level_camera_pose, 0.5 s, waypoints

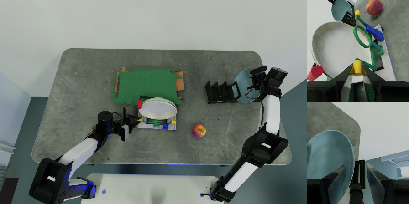R 586 760 516, 43 58 70, 77 -64 6, 35. L -57 832 310, 84 35 41, -4 80 -60, 16. Camera 959, 1 90 44, 100 -2 0
R646690379543558570577436506035 L486708328584535541496580440016

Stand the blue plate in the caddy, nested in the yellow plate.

R648694383539559570577437510035 L486708328584535541496580440000
